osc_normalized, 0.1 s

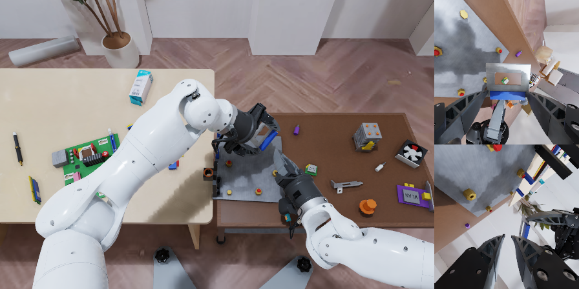R 468 -90 125, 91 36 -21, -15 76 64, 20. L 505 -45 152, 14 -69 -71, 55 -54 63, 75. Camera 85 64 814, 51 3 -86, 5 -100 0

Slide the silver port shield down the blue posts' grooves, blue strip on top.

[0.000, 0.000, 0.000, 0.000, 0.000, 0.000, 0.54, 0.010, -0.022, -0.006, -0.031, -0.005, 0.021, 0.18]
